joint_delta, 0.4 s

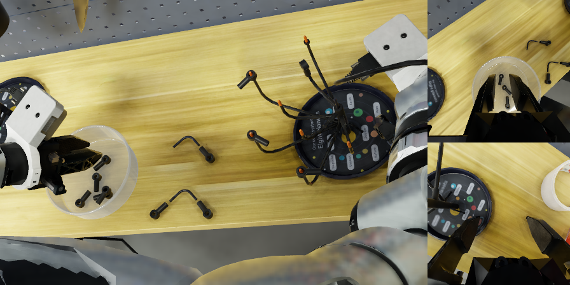R joints -44 -19 17 56 -3 24 28, 332 -162 16, 42 24 -87, 59 -80 7, 82. L joints -17 58 -35 23 -39 10 -24, 256 234 47, 50 -33 -80, -54 -84 2, 24. Camera -15 -215 697, 37 37 -85, 15 -93 -33

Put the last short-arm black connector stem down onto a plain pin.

R501501501497499512496501 L466427479643546425470501
